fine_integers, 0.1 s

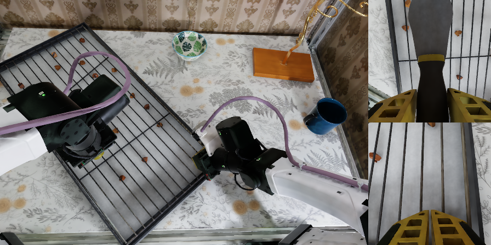R 249 -100 47, 36 51 -78, 65 -73 -18, 0. L 226 148 167, 23 7 -97, 64 -77 10, 30. Camera -11 -5 727, 47 -8 -88, -3 -100 7
24914,-9957,4689,-25041,-8676,-7509,0,22572,14846,16749,29138,10694,3865,3035

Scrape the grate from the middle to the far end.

24060,-10813,3316,-25550,-8657,-6715,0,21082,14872,16654,29314,10858,3552,0
